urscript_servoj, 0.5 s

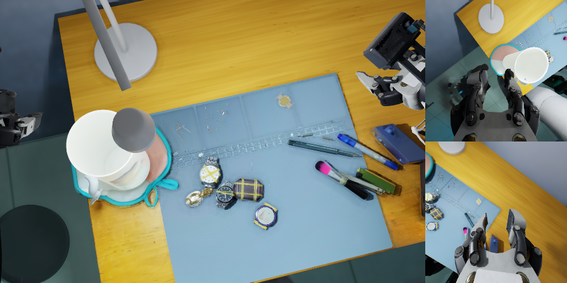R joints -75 -29 96 -115 -24 -23 64, 465 -310 190, 62 41 -66, 65 -74 15, 43. L joints 24 -22 -46 -118 -1 16 -74, 428 222 245, 41 -36 -84, -48 -86 13, 32. Camera 217 -24 826, 23 -3 -97, -12 -99 0
servoj([-1.3119, -0.5024, 1.6800, -1.9998, -0.4183, -0.3931, 1.1227]) # right
rq_move(163) # right
servoj([0.4262, -0.3764, -0.8114, -2.0636, -0.0187, 0.2816, -1.2929]) # left
rq_move(187) # left

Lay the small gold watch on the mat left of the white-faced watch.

servoj([-0.8940, -0.5678, 1.2620, -1.7626, -0.3933, -0.8582, 1.2627]) # right
servoj([0.6059, -0.0797, -0.8917, -2.2795, -0.4080, -0.1189, -1.1562]) # left
rq_move(190) # left
